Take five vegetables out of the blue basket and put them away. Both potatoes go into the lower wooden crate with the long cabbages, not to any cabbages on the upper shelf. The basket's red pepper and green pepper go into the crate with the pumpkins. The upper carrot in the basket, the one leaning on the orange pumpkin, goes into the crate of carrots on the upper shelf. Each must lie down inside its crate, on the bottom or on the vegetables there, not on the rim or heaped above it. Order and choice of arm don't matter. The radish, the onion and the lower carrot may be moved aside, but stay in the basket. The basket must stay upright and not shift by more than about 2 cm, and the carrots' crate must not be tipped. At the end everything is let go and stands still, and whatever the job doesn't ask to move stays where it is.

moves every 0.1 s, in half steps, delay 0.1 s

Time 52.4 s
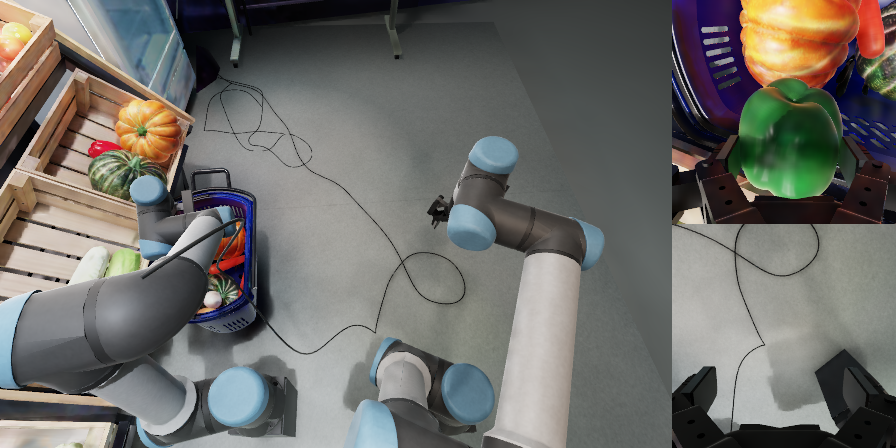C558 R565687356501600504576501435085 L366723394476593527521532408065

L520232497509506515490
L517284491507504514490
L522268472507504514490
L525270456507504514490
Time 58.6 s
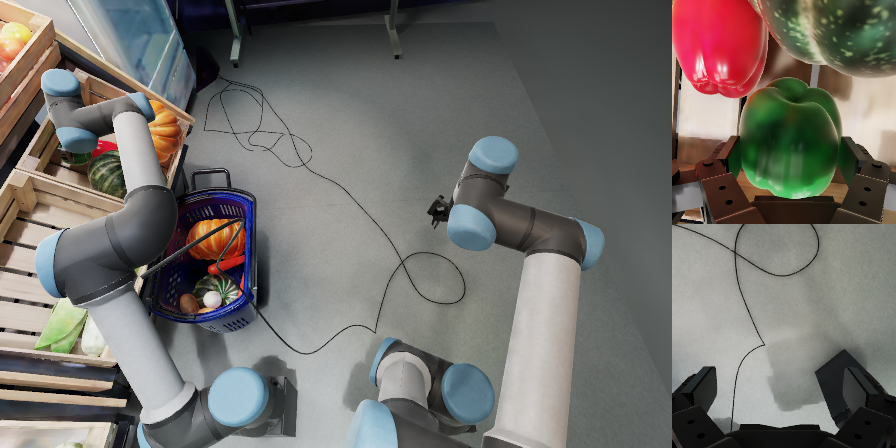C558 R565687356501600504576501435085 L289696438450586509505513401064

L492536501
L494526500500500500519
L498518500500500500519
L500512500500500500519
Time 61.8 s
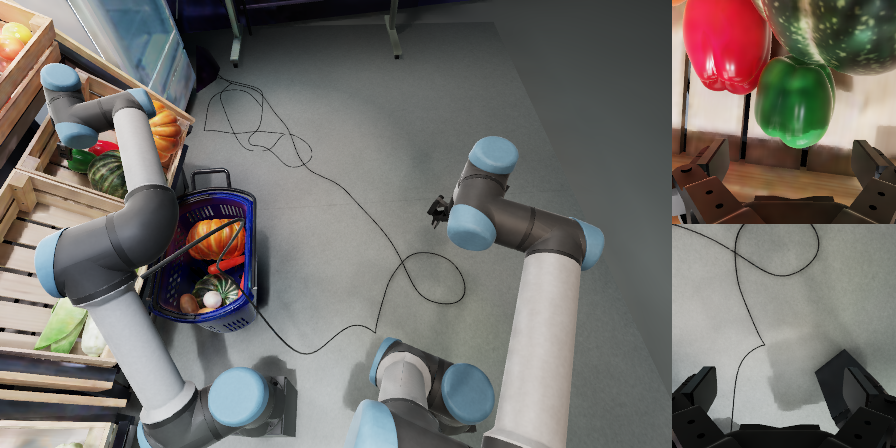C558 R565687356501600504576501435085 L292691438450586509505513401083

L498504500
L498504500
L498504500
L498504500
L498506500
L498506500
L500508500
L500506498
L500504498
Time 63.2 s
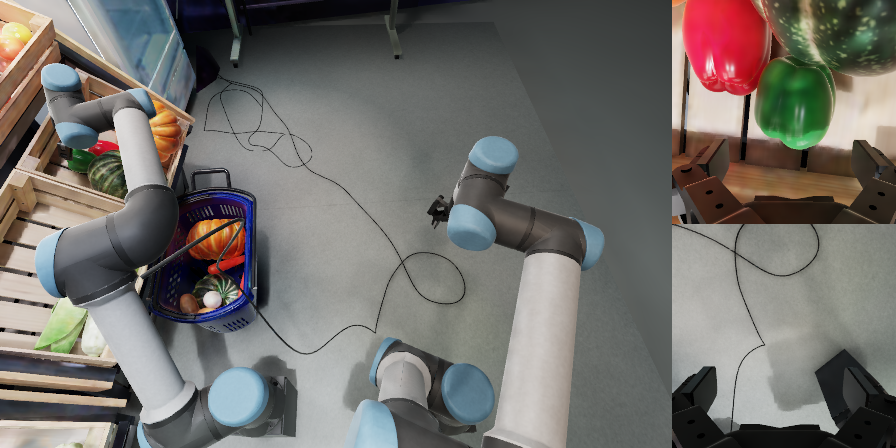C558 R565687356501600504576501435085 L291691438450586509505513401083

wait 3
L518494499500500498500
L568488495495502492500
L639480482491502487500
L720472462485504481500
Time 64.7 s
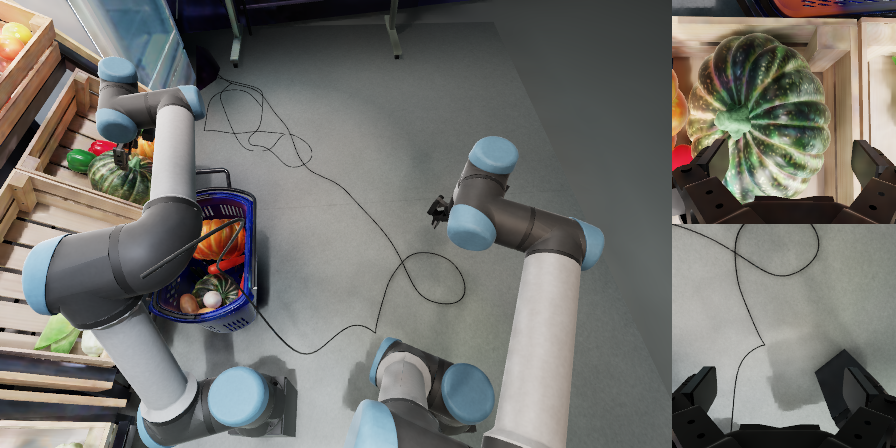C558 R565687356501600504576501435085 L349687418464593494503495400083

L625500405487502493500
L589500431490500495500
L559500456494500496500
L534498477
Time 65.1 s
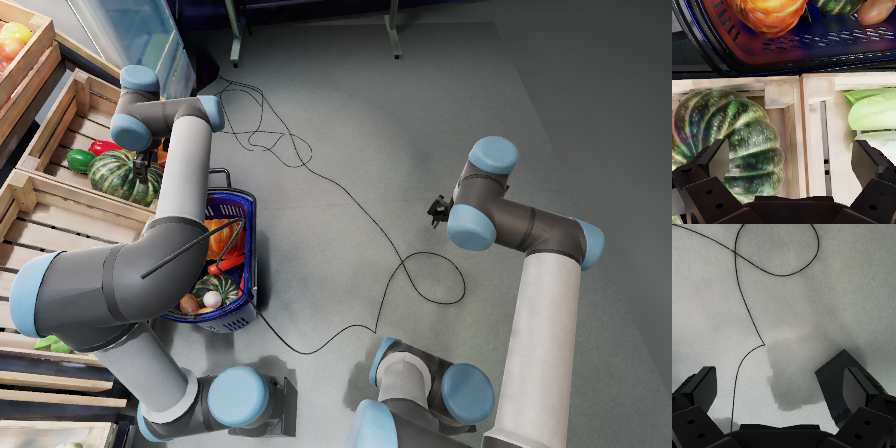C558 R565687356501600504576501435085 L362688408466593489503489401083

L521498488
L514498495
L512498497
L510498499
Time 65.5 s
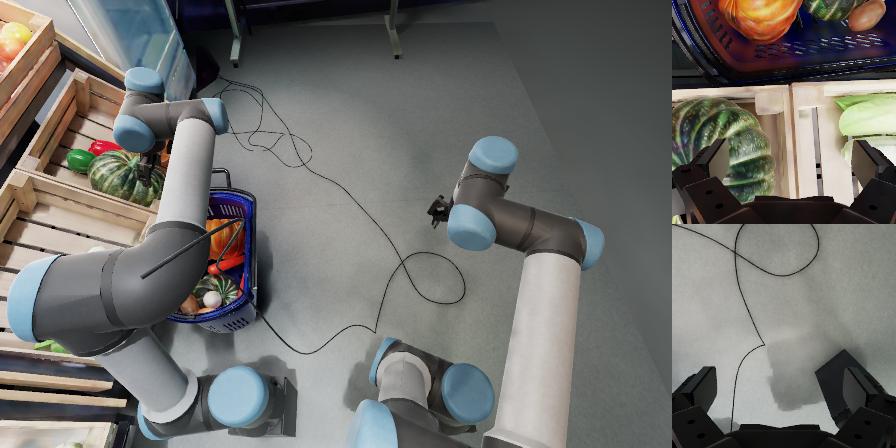C558 R565687356501600504576501435085 L364688406466593488503489401083

L506498500
hold
hold
hold
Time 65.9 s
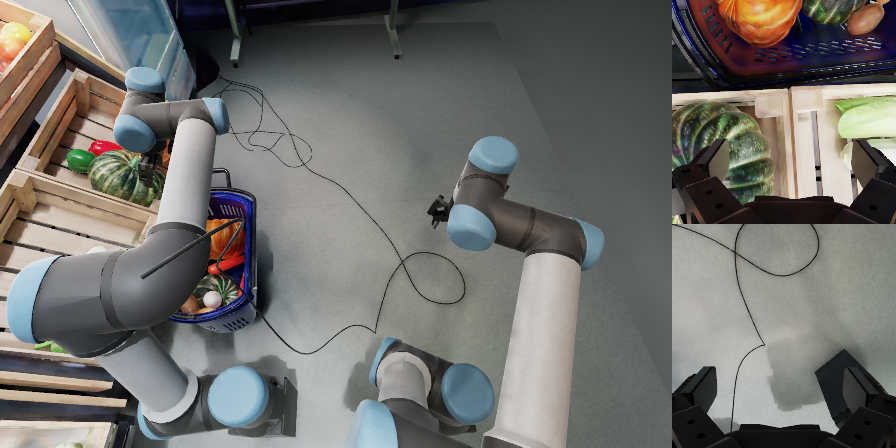C558 R565687356501600504576501435085 L365688406467594488503489401083

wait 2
L494548494492498497500
L482674467471492492500
L473834410445482482500
L476812414449482484500
L482748423459484487500
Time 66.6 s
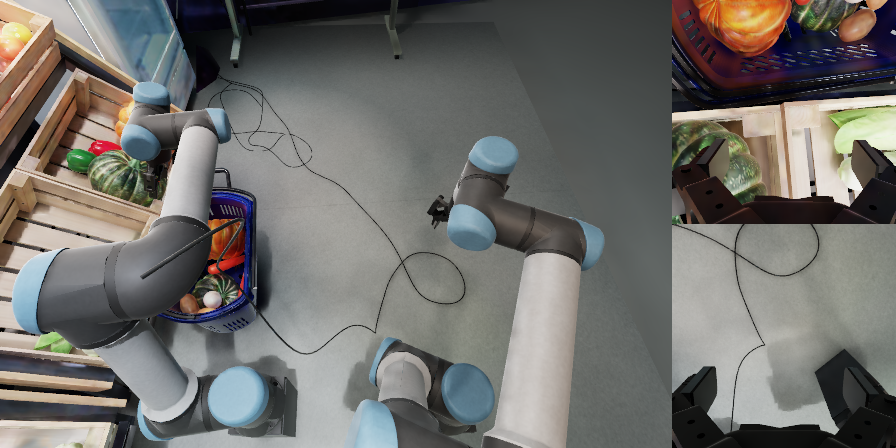C558 R565687356501600504576501435085 L363711402472593475506476403083

L490814356445478482500
L493742380457484485500
L497692400465486489500
L508752329451480484500
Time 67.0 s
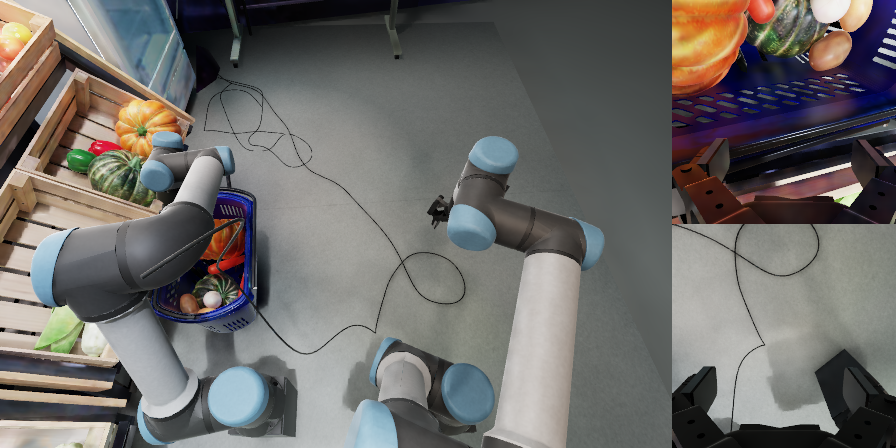C558 R565687356501600504576501435085 L362742388480587456510457410083

L508696359461484487500
L519740298449480482500
L518680338461484487500
L521660342463484487500
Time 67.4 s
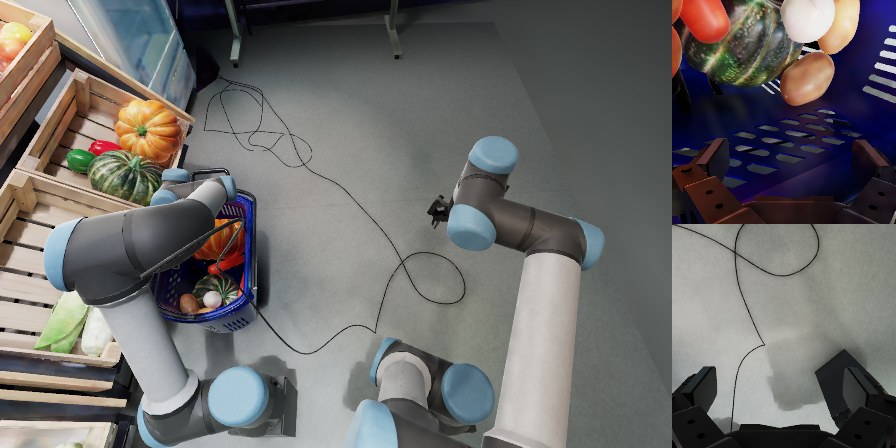C558 R565687356501600504576501435085 L363767370489579440513441420083

L516606389475490492500
L511568427484492495500
L507540457490496497500
L502522478494498498500
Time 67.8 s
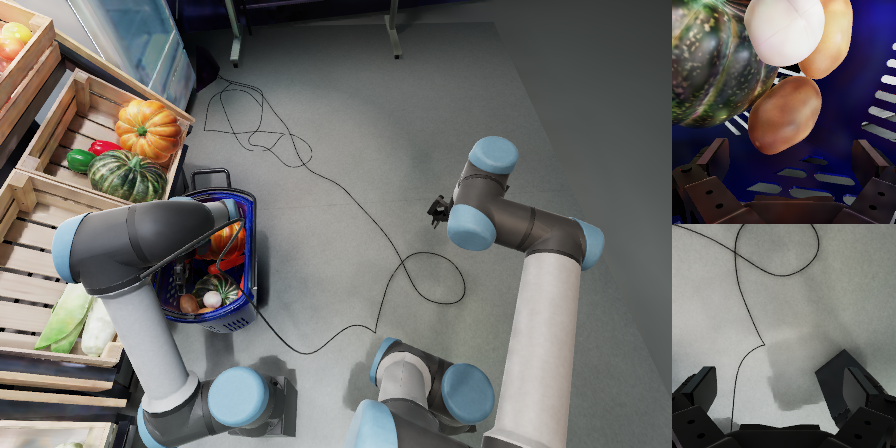C558 R565687356501600504576501435085 L365779357494573432514433427083

L501514488
L499510492
L500506494
L500504496
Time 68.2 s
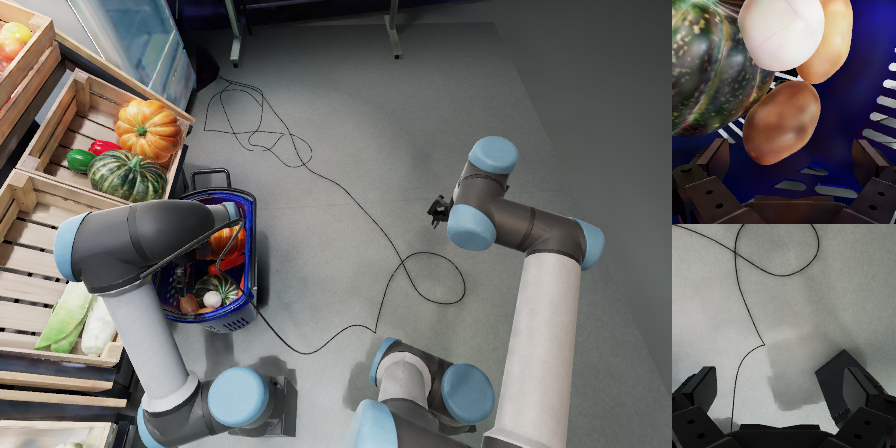C558 R565687356501600504576501435085 L365780356494572431514432428083

hold
hold
hold
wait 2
L498508494500500500490
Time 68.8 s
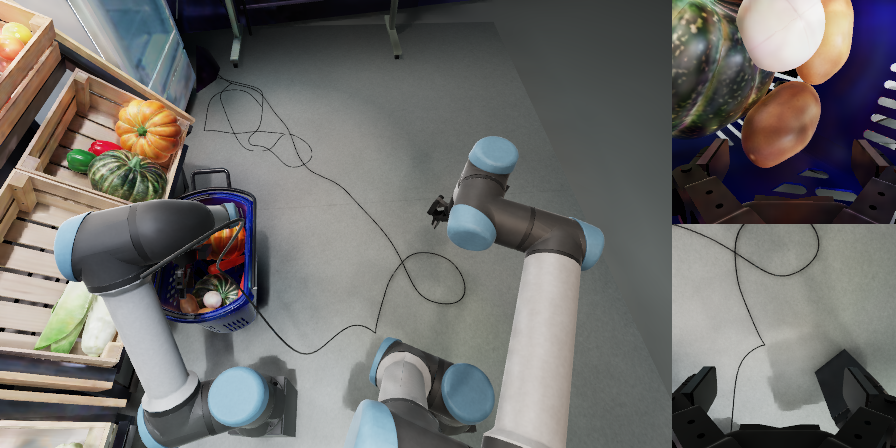C558 R565687356501600504576501435085 L365781355494572431514432428083

L497518488500500500490
L497526482500500500490
L496534476
L496538472
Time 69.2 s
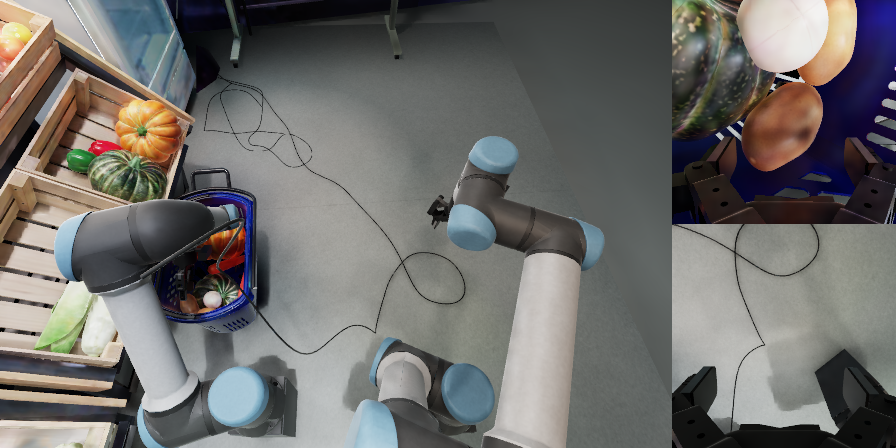C558 R565687356501600504576501435085 L365783354495572431514432428073

L494538472
L494534476
L495524482
L495518486
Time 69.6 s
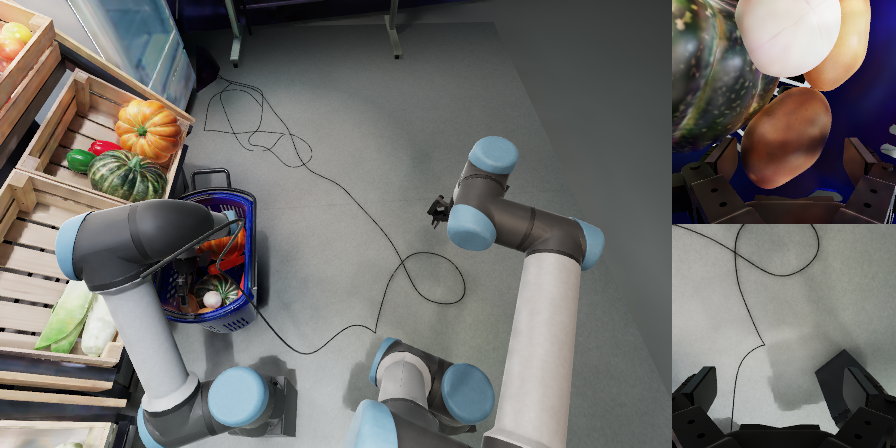C558 R565687356501600504576501435085 L365787351495572431515432428073

L497498490500502500493
L498482494500502500493
L498468496500502500493
L498456498
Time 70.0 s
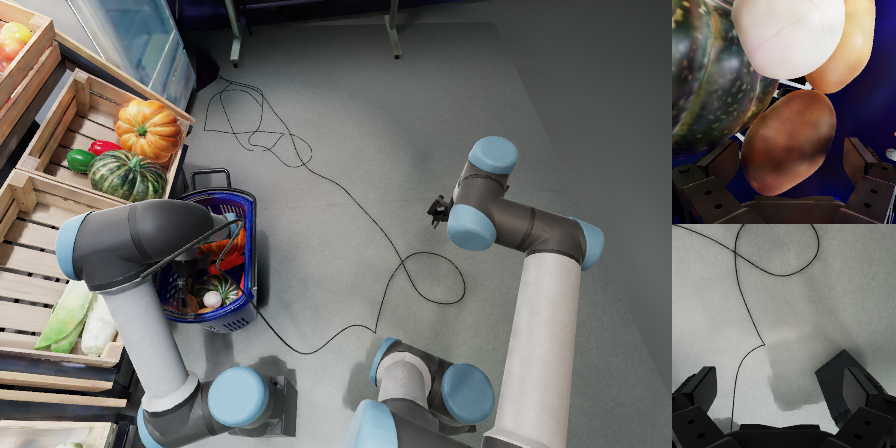C558 R565687356501600504576501435085 L365787350495572431514432428066

L498458500
L500468500
L502478500
L502490498500500502493
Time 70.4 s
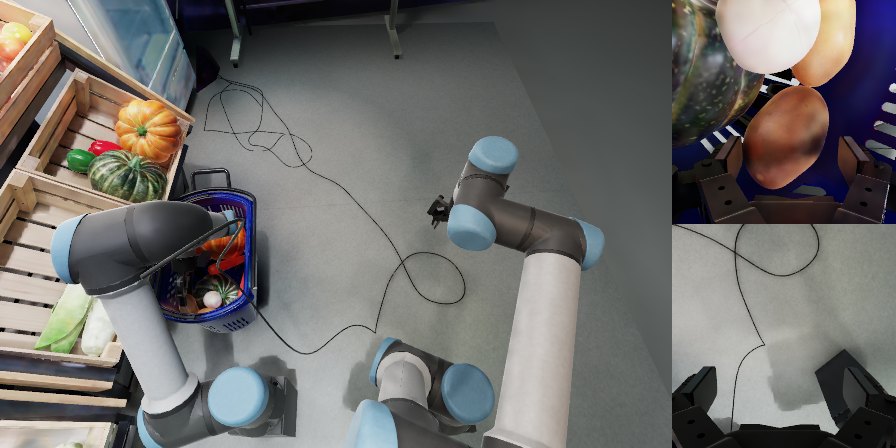C558 R565687356501600504576501435085 L365783350495572431514432428066

L502498496500500502493
L502502496500500502493
L502504496
L502504496
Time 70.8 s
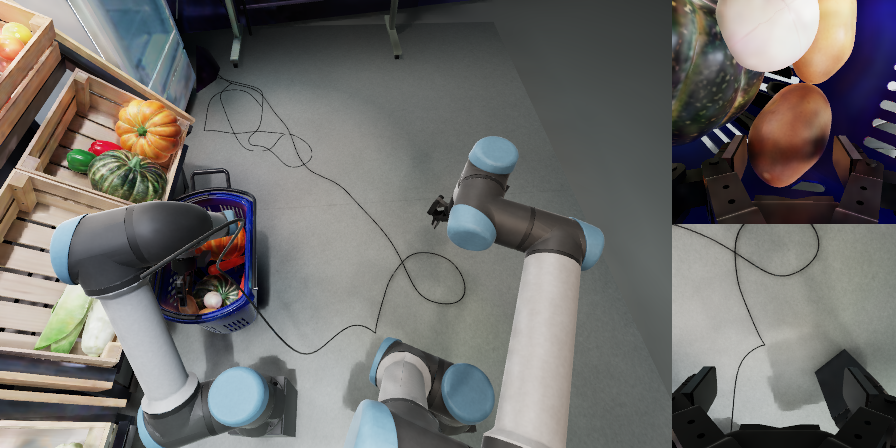C558 R565687356501600504576501435085 L365783350495572431515433428059

L502506496
L502506496
L502508496
L502508496
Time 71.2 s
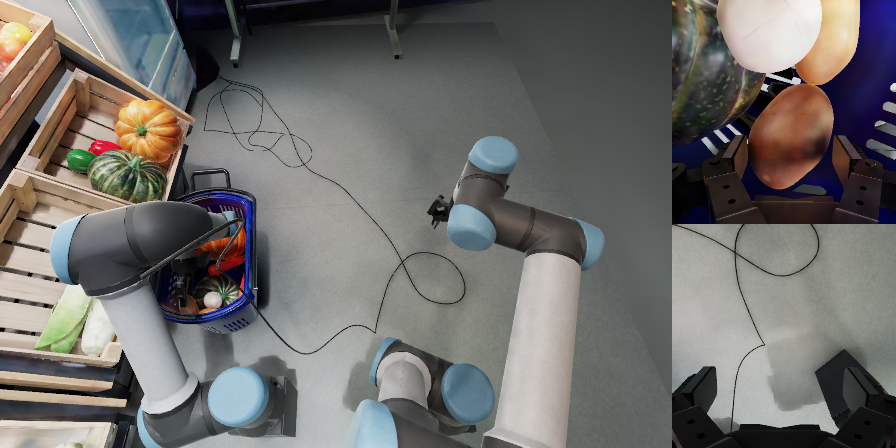C558 R565687356501600504576501435085 L365784350495573432515433427059

L502508496
L502508496
L502508496
L502508498
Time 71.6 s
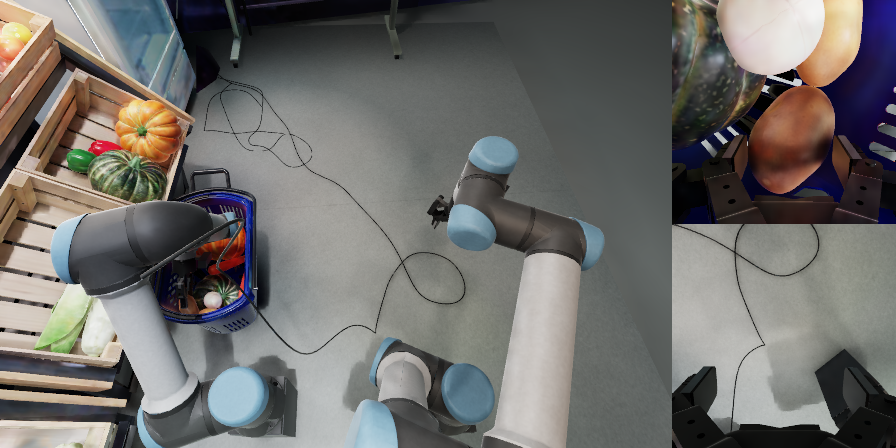C558 R565687356501600504576501435085 L365785349495573431515433428059

L502508498
L502508498
L502506498
L502504498
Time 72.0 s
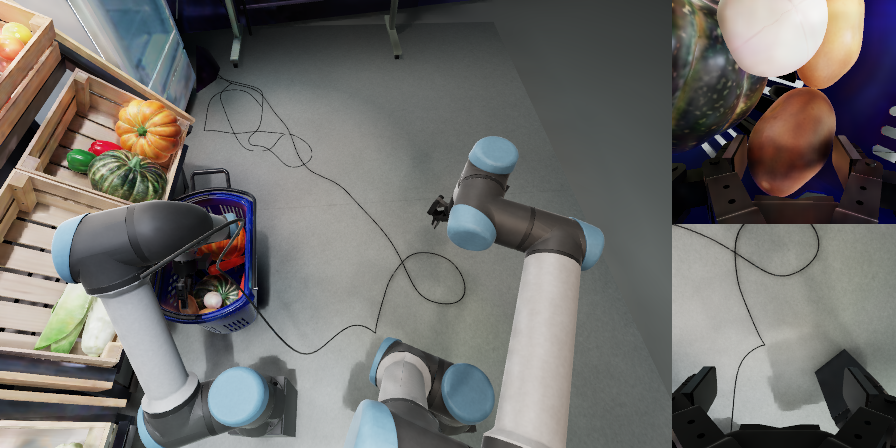C558 R565687356501600504576501435085 L365786349495573431515433428059

hold
hold
hold
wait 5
L498500500498502500460
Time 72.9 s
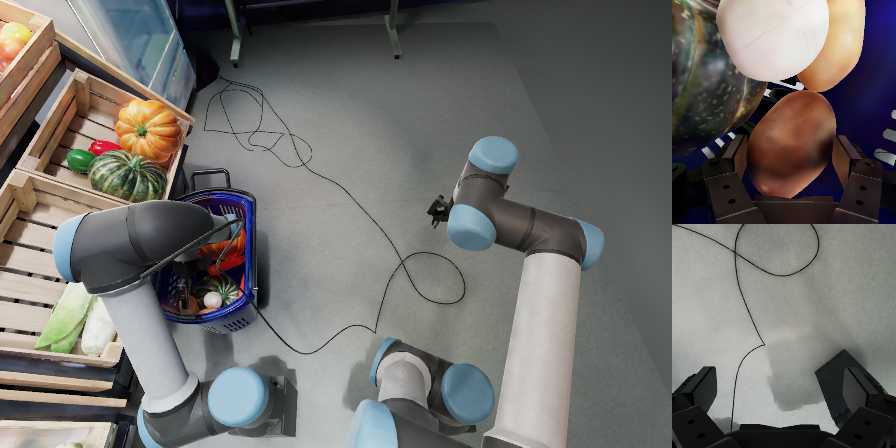C558 R565687356501600504576501435085 L366786349495572431515432428059

L498500500498502500460
L499492510498502500460
L499484520
L499482520500500498460
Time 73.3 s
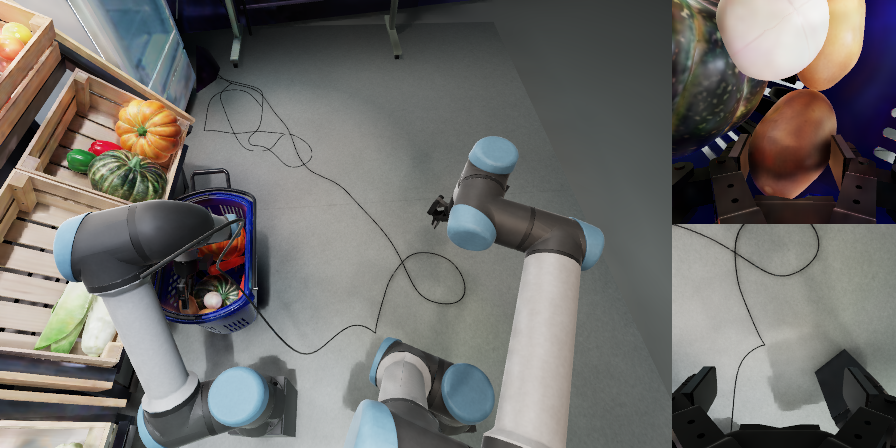C558 R565687356501600504576501435085 L366786349494572431514432428052

L504476524500500500460
L508470524502500500460
L512462525
L514458527
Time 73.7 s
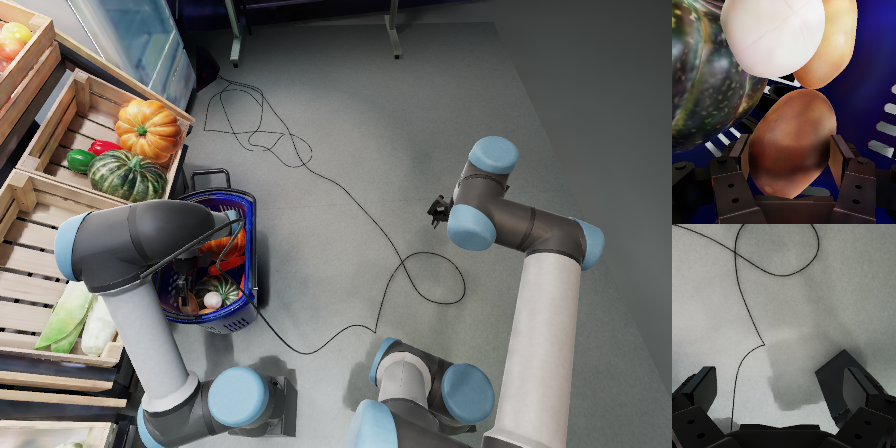C558 R565687356501600504576501435085 L366783351494571430514431429052

L516454527
L518454529
L516462523
L513472519
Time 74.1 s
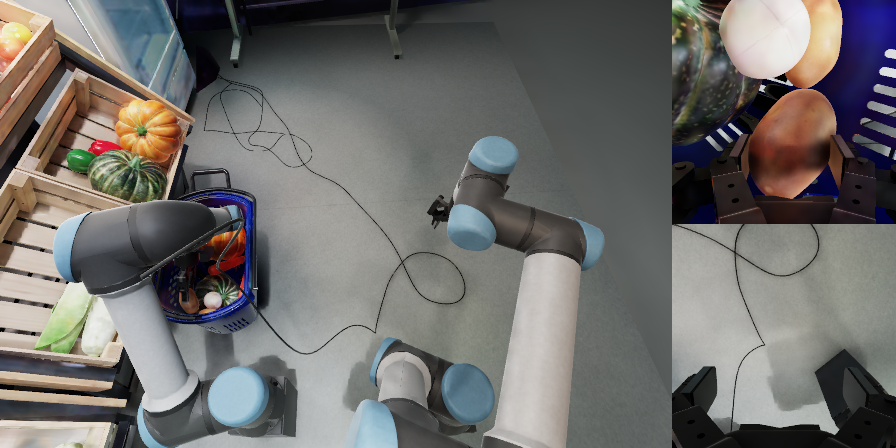C558 R565687356501600504576501435085 L367778353493571430514431429052

L509480515
L507488512
L505490510
L505494508
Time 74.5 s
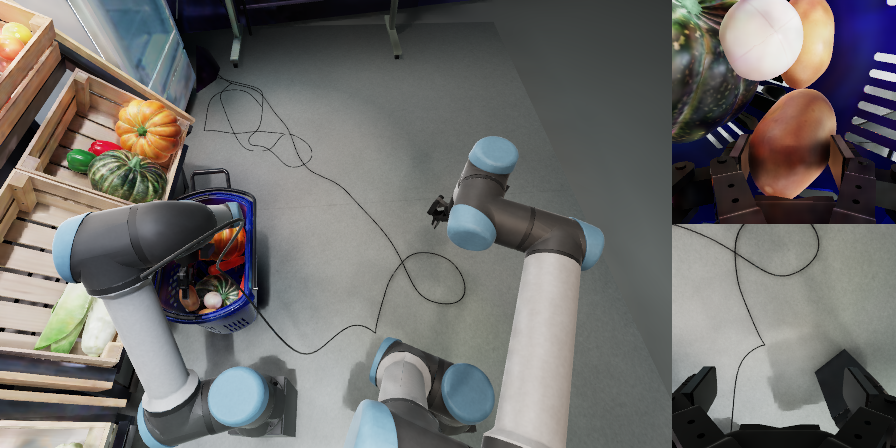C558 R565687356501600504576501435085 L368777354493571430514431429052

L502496506
hold
hold
hold
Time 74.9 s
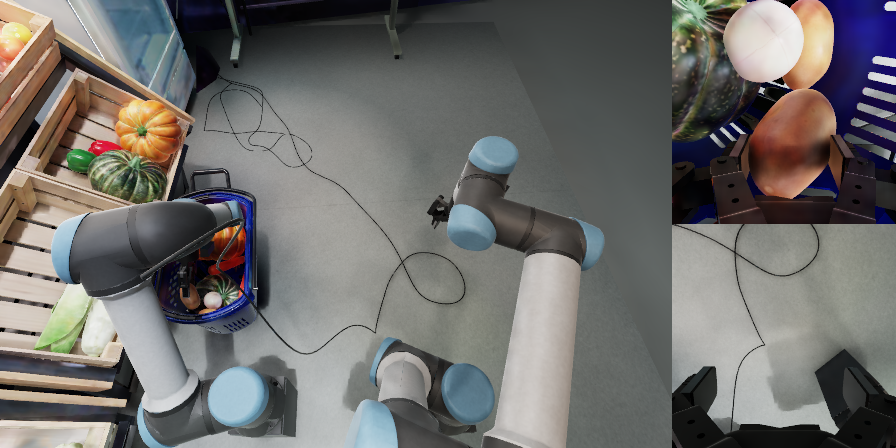C558 R565687356501600504576501435085 L369776355494572431514432428052

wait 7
L496486504
L492442525502504498490
L483374547506508496490
L477292568512514493490
L473216572516520493490
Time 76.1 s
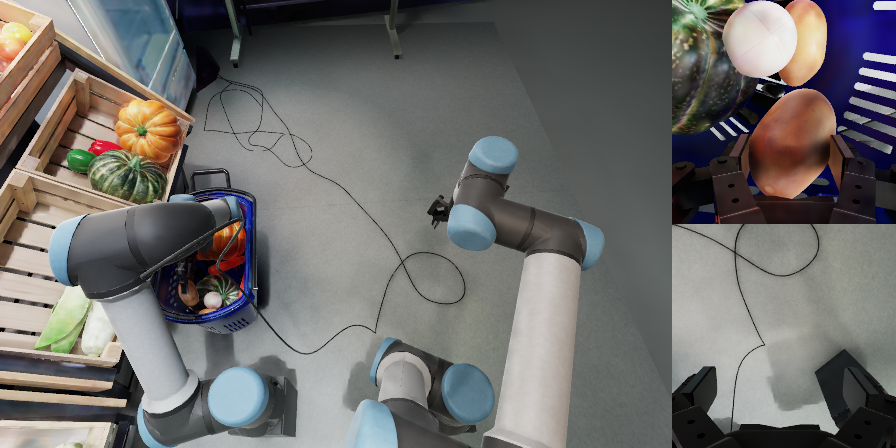C558 R565687356501600504576501435085 L368768359494573432512433427052

L478256556514518493490
L481218538514520493490
L487290519510514495490
L490254503512516495490
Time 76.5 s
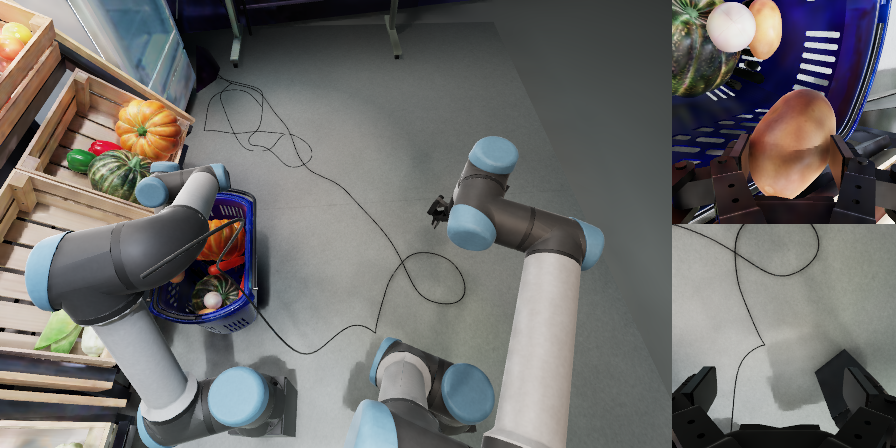C558 R565687356501600504576501435085 L365736366491577437504437422051

L495238484512518495490
L497286482510514497490
L500292472510514497490
L502336470508510497490
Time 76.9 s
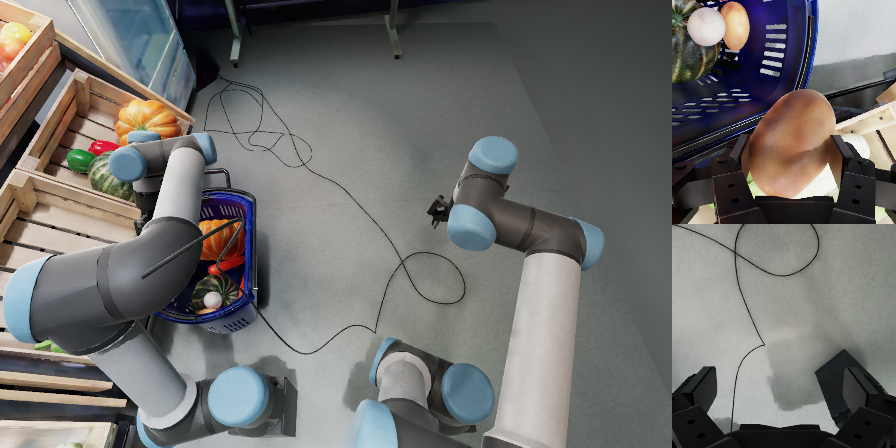C558 R565687356501600504576501435085 L365709365489580441498440420051

L502382476506508500490
L501424482504506500490
L499456490
L500476494
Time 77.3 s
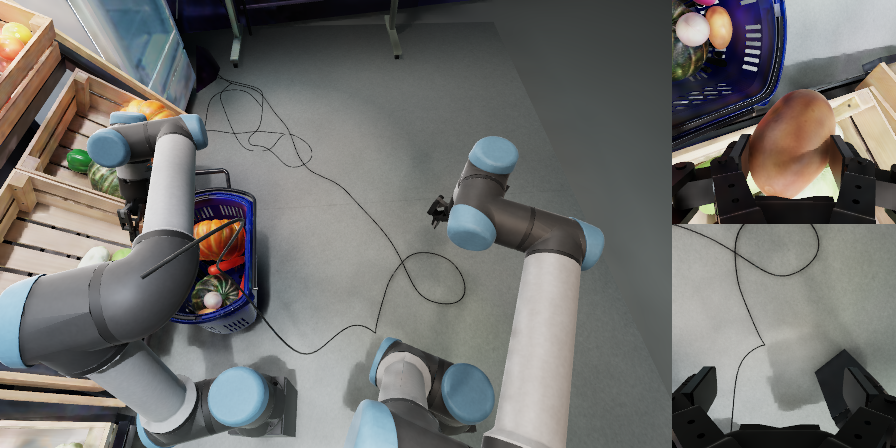C558 R565687356501600504576501435085 L365696362488581443495442419051

L498486496
L498490498
L498494498
L500496500
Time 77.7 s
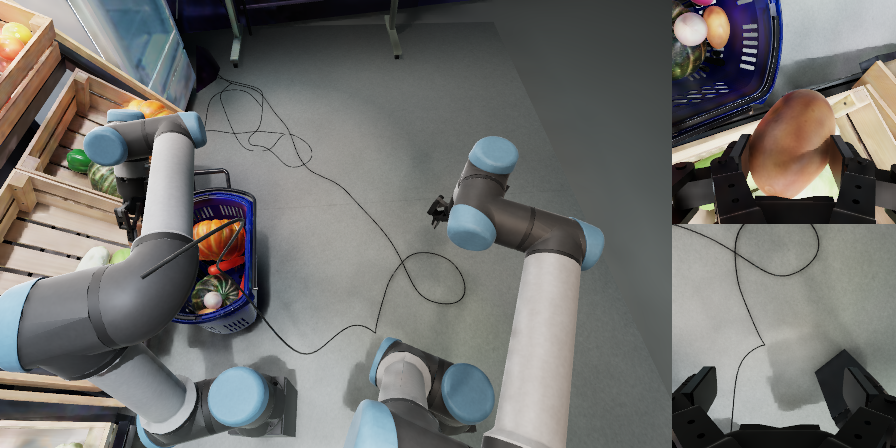C558 R565687356501600504576501435085 L365695362488581443494442418051

hold
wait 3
L484506503
L438516508502504500490
L372532511504510500490
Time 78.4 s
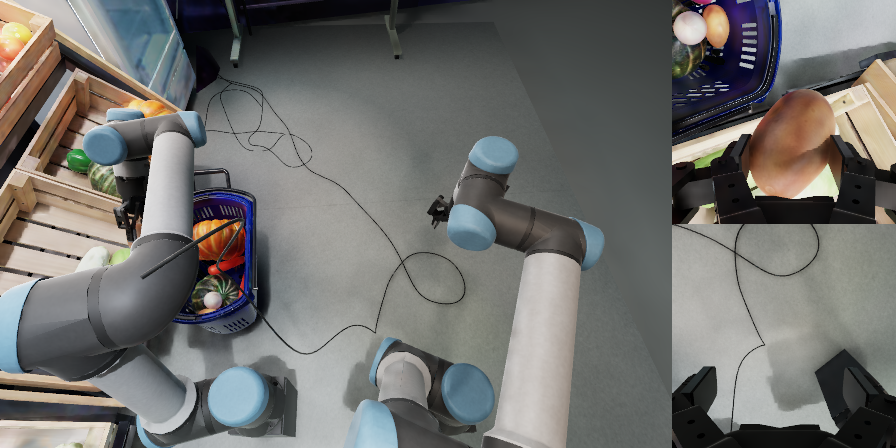C558 R565687356501600504576501435085 L364694362487582444494443418051

L298548507506516502490
L235562493504520502490
L277552488504516502490
L253556468500518504490
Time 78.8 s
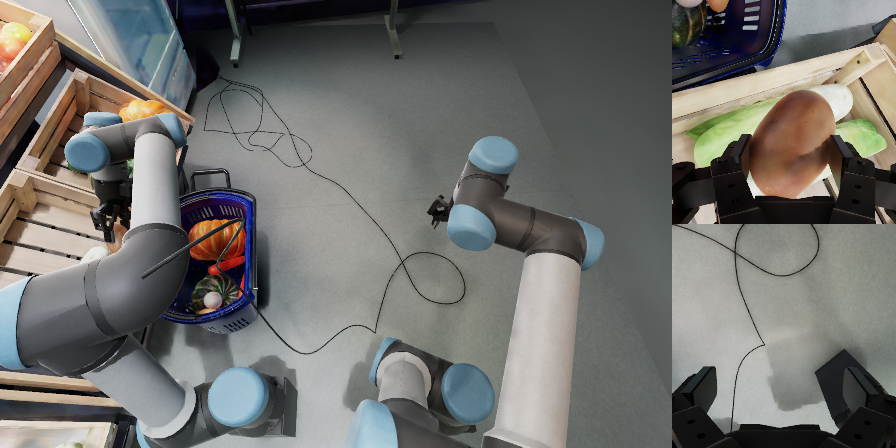C558 R565687356501600504576501435085 L340699363483583447489445417051

L250556448498516504490
L302546452498512504490
L309544444496512504490
L350536449496508504490
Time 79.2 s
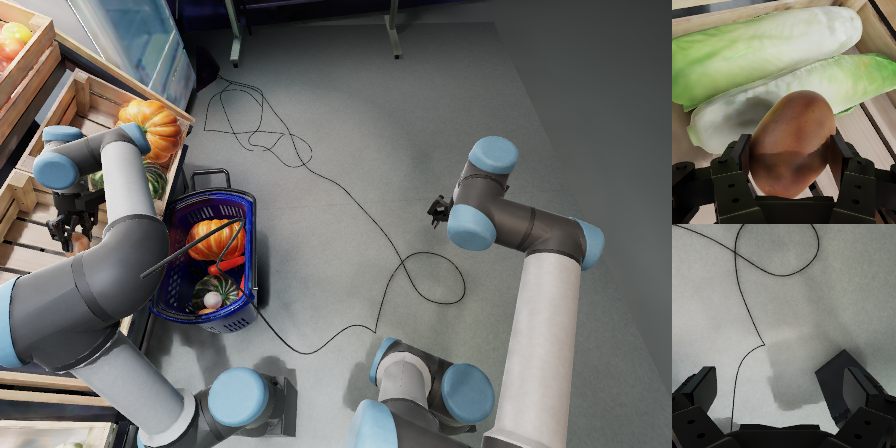C558 R565687356501600504576501435085 L314705358478583448485444418051

L393526462496506502490
L432520473
L463514485
L481510491
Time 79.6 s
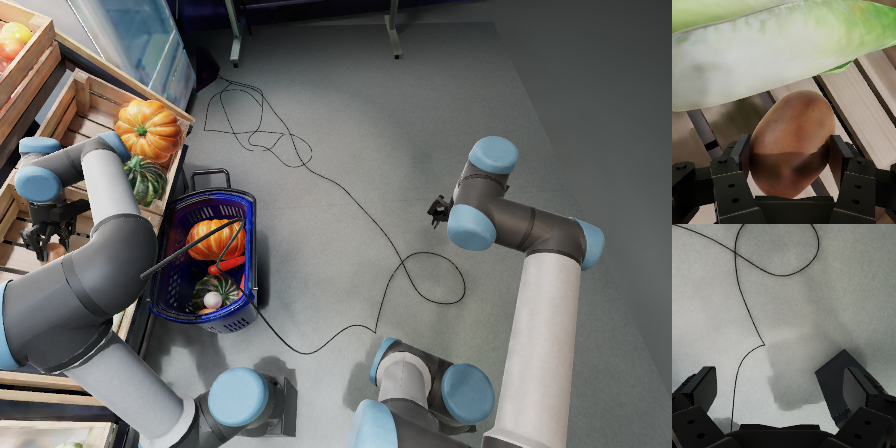C558 R565687356501600504576501435085 L302707354476582448483443419051

L490508495
L494508496
L496508496
L496506498
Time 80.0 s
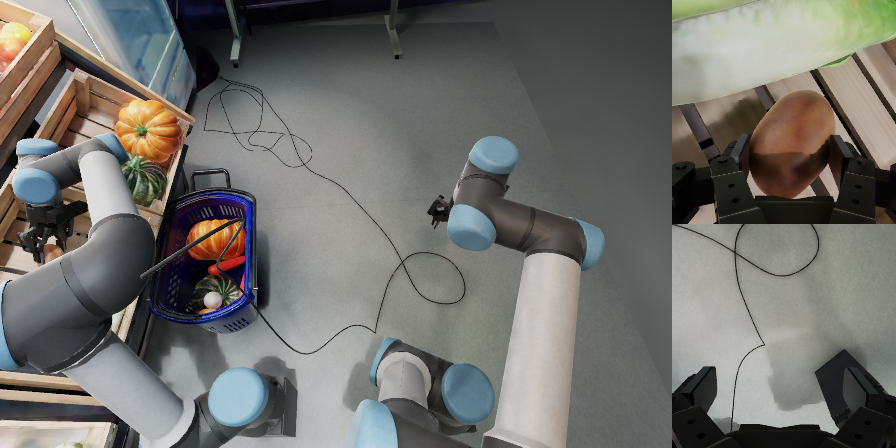C558 R565687356501600504576501435085 L301708354476582447483443420051

L498504498
hold
hold
hold
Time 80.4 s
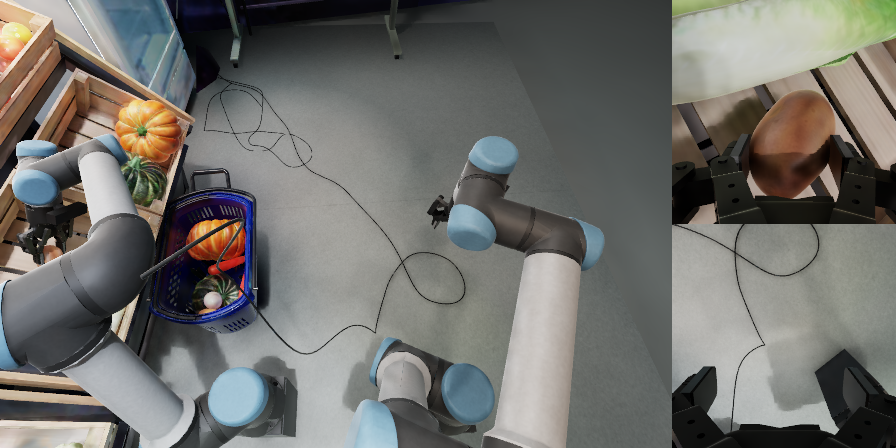C558 R565687356501600504576501435085 L300708353476582447483443420051

hold
L500510498
L498520494
L495530492
L493536490
L493538488
L493538488
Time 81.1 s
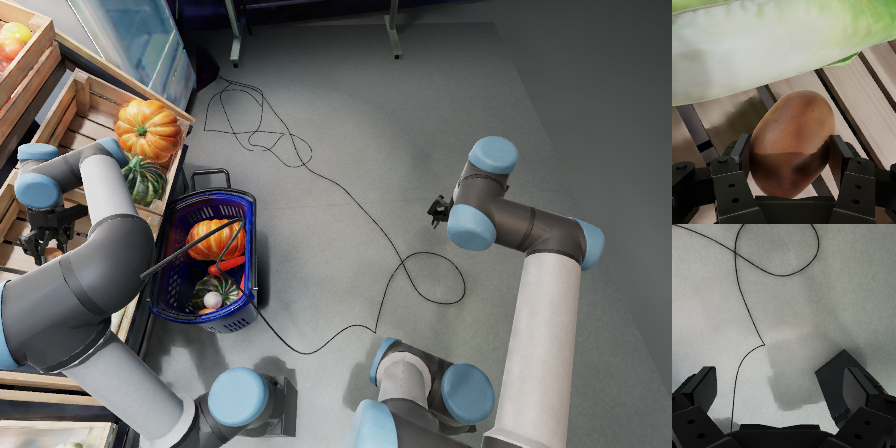C558 R565687356501600504576501435085 L300711353476582447483443419051

L493532490
L495524492500500500519
L498516494500500500519
L500510496500500500519
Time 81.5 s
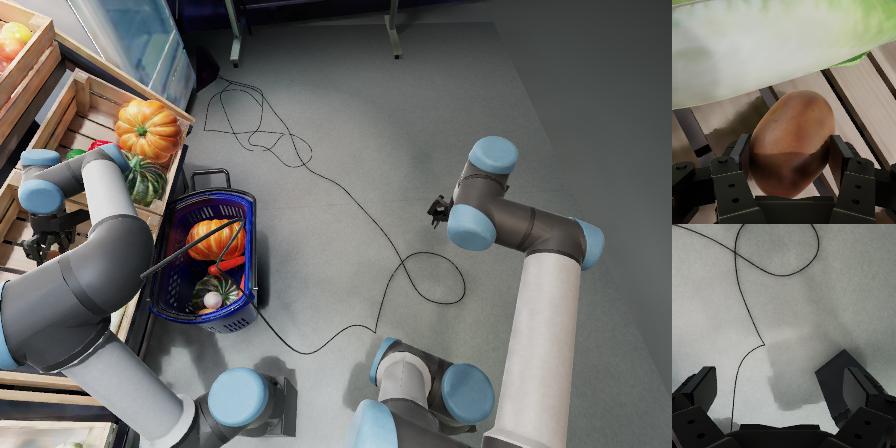C558 R565687356501600504576501435085 L299715352476582448483443419051

L500508496498500500519
L502506498498500498514
L502504498
hold
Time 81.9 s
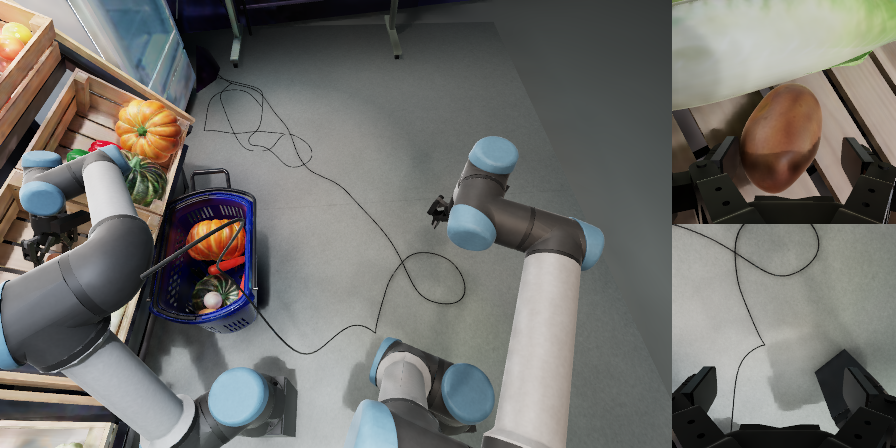C558 R565687356501600504576501435085 L299715352476581447483443420070

hold
hold
hold
hold
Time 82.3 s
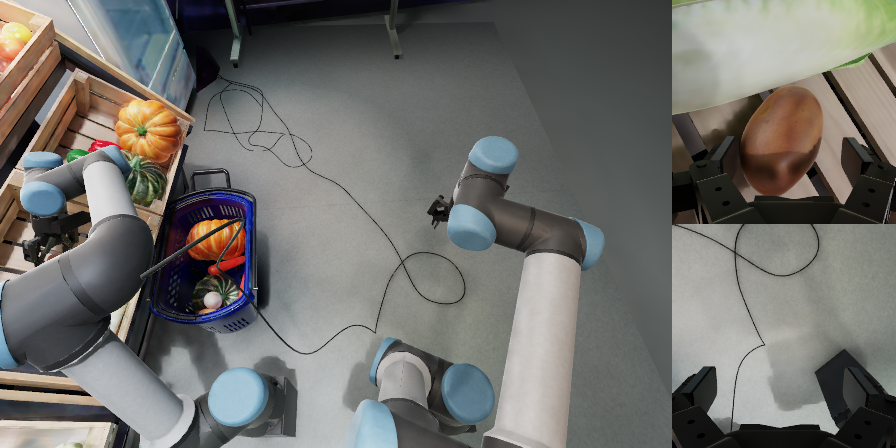C558 R565687356501600504576501435085 L299716351477581447483442420070

hold
L502486506502500500515
L505476508502500500515
L509466509502500500515
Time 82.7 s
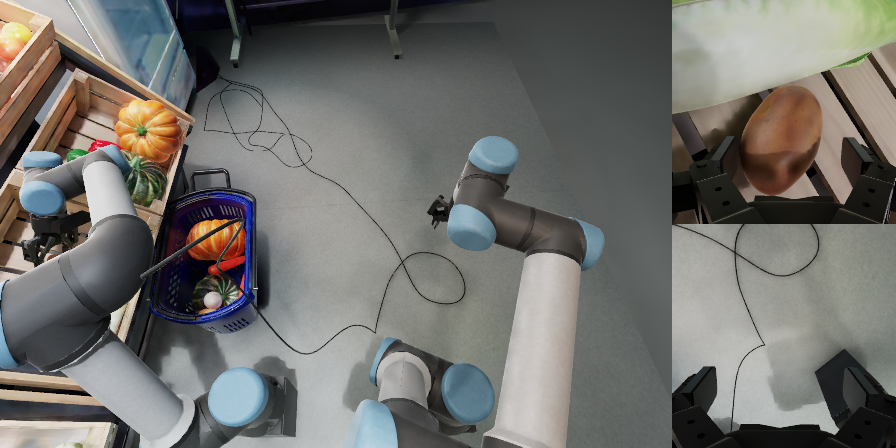C558 R565687356501600504576501435085 L299715351477581447483442420070

L511458513502500500515
L515452515
L513458513
L511468511
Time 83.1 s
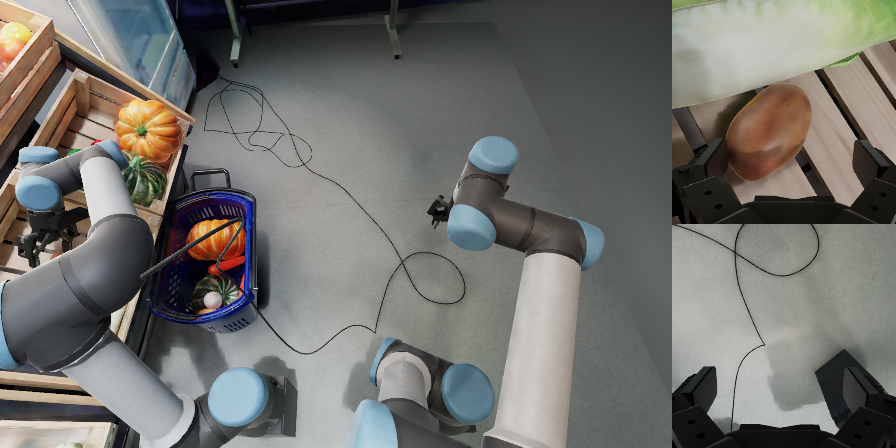C558 R565687356501600504576501435085 L300711352477581447483442420085

L509478509
L509484507
L506490506
L506492504
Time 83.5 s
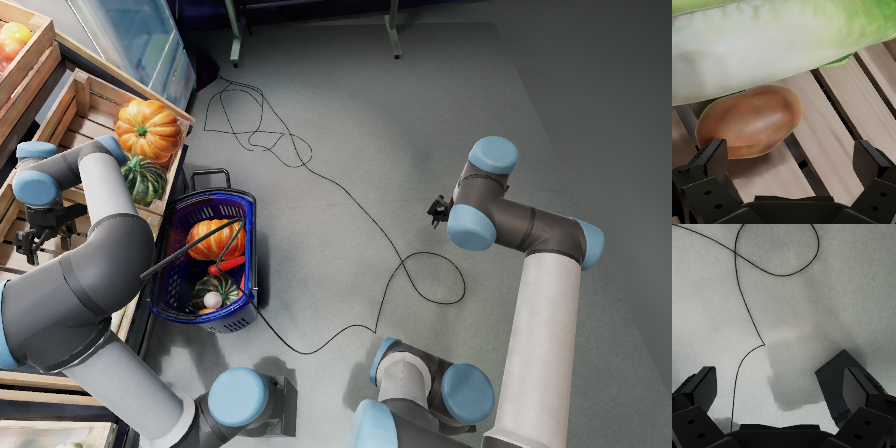C558 R565687356501600504576501435085 L300709353477581447483443420085

L504494502
L502498502
hold
hold
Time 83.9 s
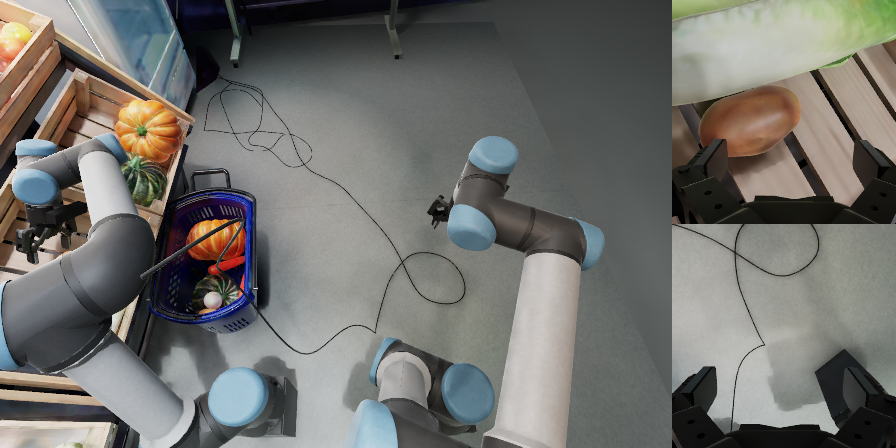C558 R565687356501600504576501435085 L301708354477582447483443419085

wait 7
L508504501500498502500
L535508509502494504500
L574514521504486506500
L623518533509478507500
L667524540511470511500
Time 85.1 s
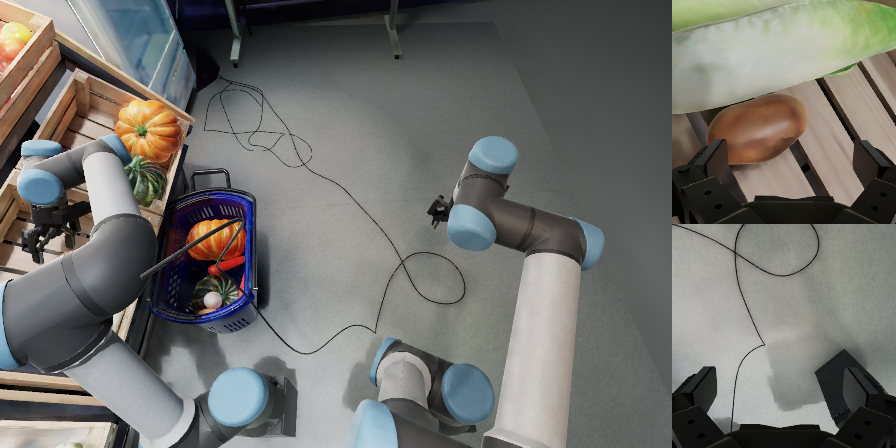C558 R565687356501600504576501435085 L306709355477582447487444418085

L705528537513462513500
L733532529513456515500
L746536514511452515500
L747536498509452515500
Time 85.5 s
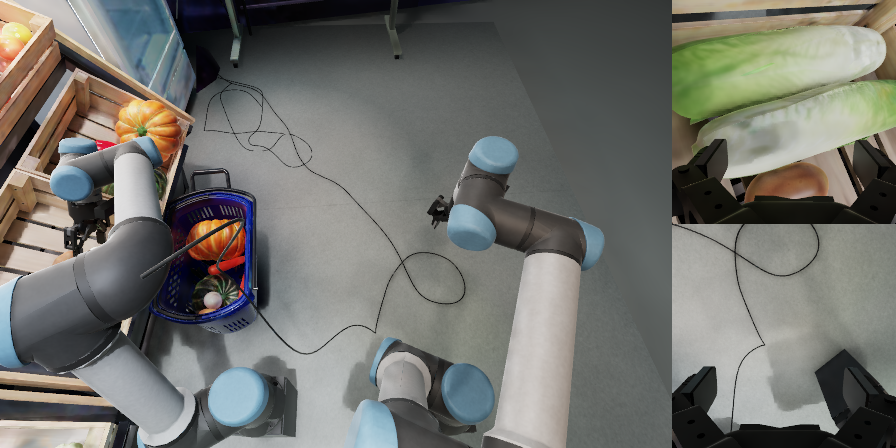C558 R565687356501600504576501435085 L331714360481583448503448415085

L734536485507452516500
L711532475505456516500
L674526469503464514500
L630520472503472512500
